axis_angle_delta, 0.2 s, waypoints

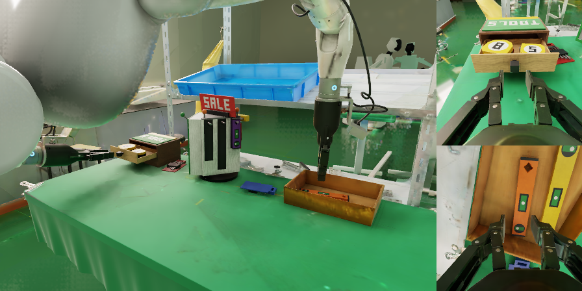R 461 -370 77, 8 0 -100, -96 -26 -7, 38. L 255 350 83, 97 -8 -24, -9 -100 -1, 33. Camera -435 -534 422, 82 49 -28, 51 -86 0

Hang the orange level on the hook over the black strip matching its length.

right position: 0.0 -0.5 -0.3; rotation: -0.58 0.11 -0.81 3.6; gripper: 3.8
left position: 0.0 0.0 0.0; gripper: 3.4
